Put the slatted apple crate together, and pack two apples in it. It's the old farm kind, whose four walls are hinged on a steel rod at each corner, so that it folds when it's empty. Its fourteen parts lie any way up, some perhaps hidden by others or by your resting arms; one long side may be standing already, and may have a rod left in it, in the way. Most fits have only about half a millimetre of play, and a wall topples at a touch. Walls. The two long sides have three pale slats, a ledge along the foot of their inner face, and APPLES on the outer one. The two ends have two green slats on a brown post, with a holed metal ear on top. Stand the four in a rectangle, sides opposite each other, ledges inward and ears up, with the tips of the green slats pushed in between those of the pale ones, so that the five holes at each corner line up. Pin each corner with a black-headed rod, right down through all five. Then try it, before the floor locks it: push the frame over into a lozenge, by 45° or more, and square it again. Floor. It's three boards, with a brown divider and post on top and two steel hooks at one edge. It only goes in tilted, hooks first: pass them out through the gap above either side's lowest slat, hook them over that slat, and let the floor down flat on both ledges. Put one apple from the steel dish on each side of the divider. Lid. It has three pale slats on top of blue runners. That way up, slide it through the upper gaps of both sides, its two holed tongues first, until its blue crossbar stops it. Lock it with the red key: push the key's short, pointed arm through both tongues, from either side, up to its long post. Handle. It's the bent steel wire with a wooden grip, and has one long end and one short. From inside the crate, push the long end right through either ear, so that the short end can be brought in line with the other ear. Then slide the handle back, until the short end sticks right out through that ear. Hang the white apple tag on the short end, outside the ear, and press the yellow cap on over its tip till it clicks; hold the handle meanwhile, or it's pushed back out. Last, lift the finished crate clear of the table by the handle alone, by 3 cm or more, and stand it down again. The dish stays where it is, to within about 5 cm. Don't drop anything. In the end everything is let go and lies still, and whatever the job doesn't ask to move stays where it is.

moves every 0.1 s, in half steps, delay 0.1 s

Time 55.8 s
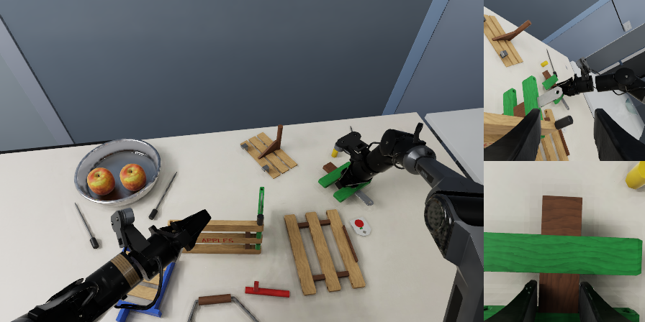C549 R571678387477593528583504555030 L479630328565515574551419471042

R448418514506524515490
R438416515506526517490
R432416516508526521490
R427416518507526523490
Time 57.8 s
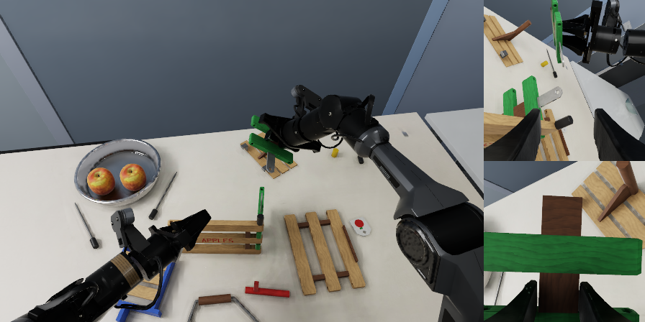C549 R516640388453574548582557493030 L479630328565515574551419471042

R423444485494518532490
R419444483490518533490
R431446486493516529490
R428458480487516529490 L493502507502494504500
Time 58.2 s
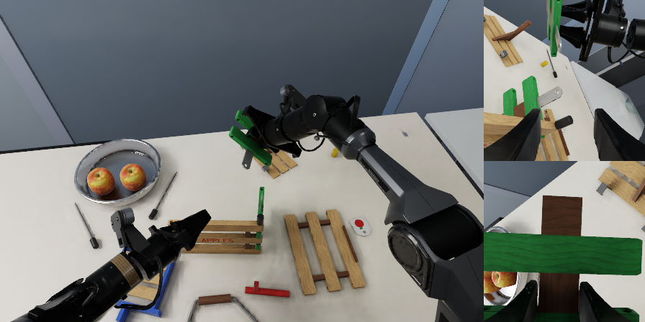C549 R504635385448570549571567480030 L479630328565515574551419471042

R423472473481518528490 L486502515505486509500
R438476479485514522490 L486504515505486509500
R435486470479516522490 L477506522505480513493
R431494466473518523490 L469506529506474517493
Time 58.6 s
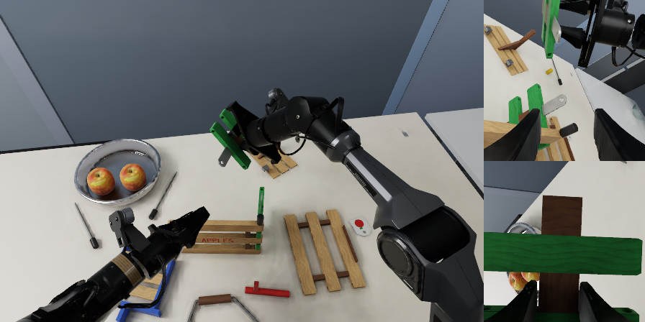C549 R494633381444568548560573467030 L478629330561515578555422472041

R430508460465522520490 L463506540506466521488
R433522456462520516490 L460502548505464523491
R453514468473514511490 L474500537504474517495
R471520474475512505490 L481506540501478512500
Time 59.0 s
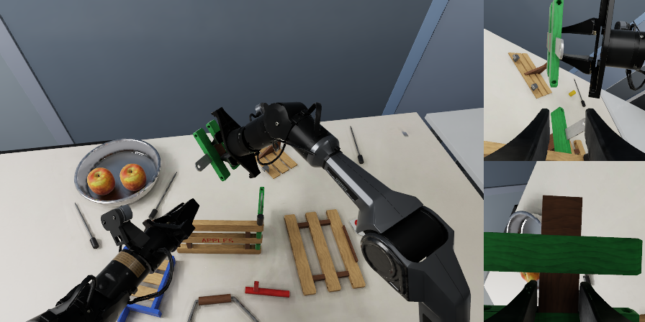C549 R484637375443571541548569447030 L473629335545516588567429479028

R482520482480510502490 L487510543499480512500
R484522482480510500490 L489510543499482512500
R486518482484508498490 L492510537497484510500
R489506489490504499490 L496512532497488508500
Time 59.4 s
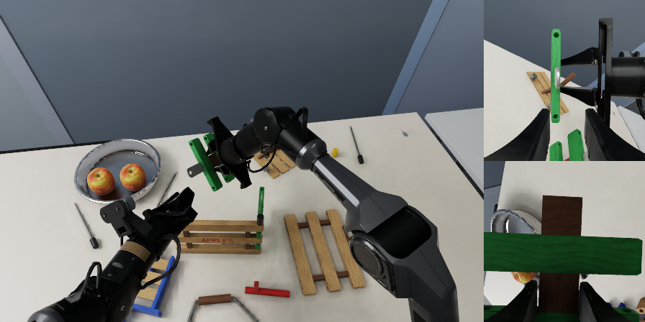C549 R481643371445576535543562434030 L470629341534517593573433486028

R493492495 L501512528495492505500
R496484500 L503512525495494505500
R498484500 L503512523498496504500
R498484500 L504512521498496504500
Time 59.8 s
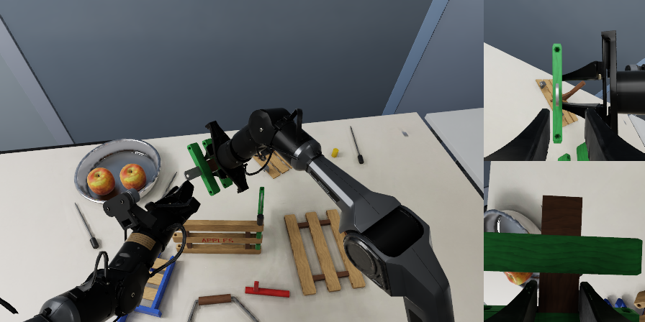C549 R480645370446578533543558431030 L469630346528518594575435490028

R498484500 L504512521498496504500
R498486500 L504508521498496504500
R498488500 L504504515
R498492498 L505504509
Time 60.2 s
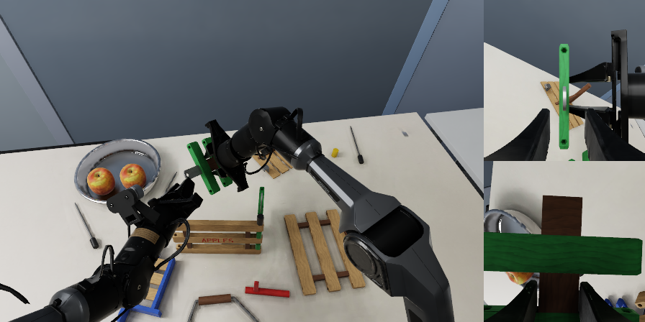C549 R480644370446578533543559432030 L469631349525519595576436493028

R498494498 L505506505
R500496500 L505508505
R500496500 L505508505
L504508502
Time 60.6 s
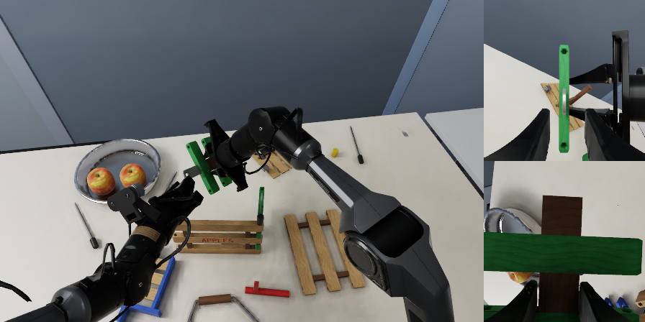C549 R480644370446577533543559432030 L470631349525520595577436493028

L502506500
hold
hold
hold
